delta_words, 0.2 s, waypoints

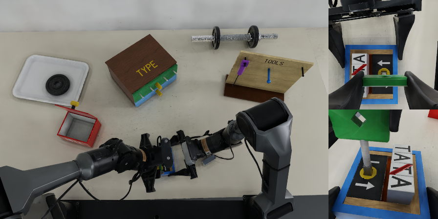R 19 843 160, -86 45 -24, -26 0 97, 91. L -13 770 134, 40 91 6, 13 1 -99, 46. Camera 865, 0 92 38, 100 -1 0

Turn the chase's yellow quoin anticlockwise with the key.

R right 8 down 14 away 3 tipaway 1 tipright 3 close 15 L down 3 tipright 1 close 10
